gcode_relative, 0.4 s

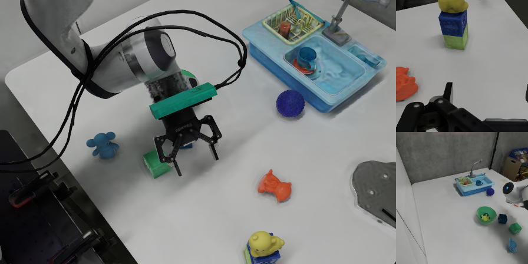R 483 -142 151, -20 -75 -63, -95 31 -6, 88. Camera 251 -391 826, 37 40 -84, 74 -68 0

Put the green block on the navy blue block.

G91 G1 X-11.1 Y90.1 Z-24.7 A15.9 B-4.3 C3.8 S88.0
